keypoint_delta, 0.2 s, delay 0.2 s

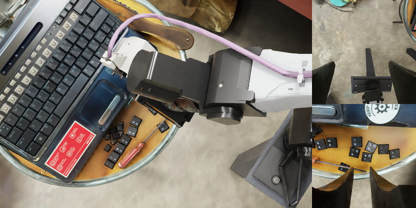R 17 719 163, -41 89 22, 49 1 87, 25. L -265 451 -148, -38 88 28, 58 0 81, 87. Camera 757, 0 98 22, 100 0 0

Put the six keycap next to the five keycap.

R469504508485487515480487507
